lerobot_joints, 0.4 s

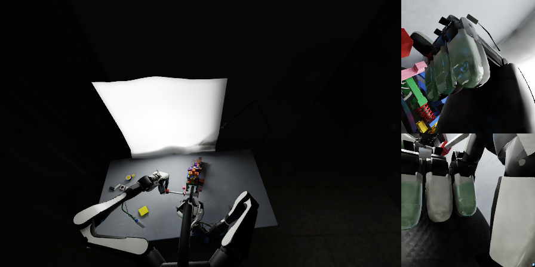R joints -60 -94 31 30 72 136, 274 7 136, 75 -13 -65, -21 -98 -5, 15, tips 44 90 63, 48 53 71, 19 76 -1, 32 72 -13, 47 73 -29. L joints 15 -43 45 21 39 20, 337 176 124, -44 -40 -80, 89 -11 -44, 18, tips 15 -93 65, 20 -51 71, 9 -76 -4, 27 -74 -14, 44 -77 -30. Camera -43 -41 1200, 63 -2 -78, -2 -100 1
{"right_j1.pos": -60.2, "right_j2.pos": -94.4, "right_j3.pos": 30.8, "right_j4.pos": 30.4, "right_j5.pos": 72.1, "right_j6.pos": 136.4, "right_grip.pos": 16, "right_thumb_x.pos": 43.9, "right_thumb_y.pos": 90.3, "right_thumb_z.pos": 63.2, "right_index_x.pos": 47.7, "right_index_y.pos": 53.1, "right_index_z.pos": 70.8, "right_middle_x.pos": 19.3, "right_middle_y.pos": 76.0, "right_middle_z.pos": -1.1, "right_ring_x.pos": 32.0, "right_ring_y.pos": 72.2, "right_ring_z.pos": -13.0, "right_little_x.pos": 46.6, "right_little_y.pos": 72.7, "right_little_z.pos": -28.7, "left_j1.pos": 14.6, "left_j2.pos": -43.4, "left_j3.pos": 45.4, "left_j4.pos": 20.9, "left_j5.pos": 38.7, "left_j6.pos": 20.2, "left_grip.pos": 19, "left_thumb_x.pos": 15.2, "left_thumb_y.pos": -92.8, "left_thumb_z.pos": 64.8, "left_index_x.pos": 19.8, "left_index_y.pos": -51.0, "left_index_z.pos": 70.7, "left_middle_x.pos": 9.0, "left_middle_y.pos": -75.9, "left_middle_z.pos": -4.3, "left_ring_x.pos": 27.2, "left_ring_y.pos": -74.2, "left_ring_z.pos": -14.1, "left_little_x.pos": 44.4, "left_little_y.pos": -77.1, "left_little_z.pos": -29.7}

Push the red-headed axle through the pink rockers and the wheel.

{"right_j1.pos": -60.2, "right_j2.pos": -94.4, "right_j3.pos": 30.8, "right_j4.pos": 30.4, "right_j5.pos": 72.0, "right_j6.pos": 136.4, "right_grip.pos": 0, "right_thumb_x.pos": 43.9, "right_thumb_y.pos": 90.4, "right_thumb_z.pos": 63.2, "right_index_x.pos": 47.7, "right_index_y.pos": 53.1, "right_index_z.pos": 70.8, "right_middle_x.pos": 19.2, "right_middle_y.pos": 76.0, "right_middle_z.pos": -1.2, "right_ring_x.pos": 32.0, "right_ring_y.pos": 72.2, "right_ring_z.pos": -13.0, "right_little_x.pos": 46.6, "right_little_y.pos": 72.7, "right_little_z.pos": -28.7, "left_j1.pos": 14.8, "left_j2.pos": -43.7, "left_j3.pos": 45.2, "left_j4.pos": 19.9, "left_j5.pos": 37.4, "left_j6.pos": 20.9, "left_grip.pos": 0, "left_thumb_x.pos": 15.1, "left_thumb_y.pos": -92.8, "left_thumb_z.pos": 64.8, "left_index_x.pos": 19.8, "left_index_y.pos": -51.1, "left_index_z.pos": 70.7, "left_middle_x.pos": 9.0, "left_middle_y.pos": -75.9, "left_middle_z.pos": -4.3, "left_ring_x.pos": 27.2, "left_ring_y.pos": -74.2, "left_ring_z.pos": -14.1, "left_little_x.pos": 44.4, "left_little_y.pos": -77.1, "left_little_z.pos": -29.7}
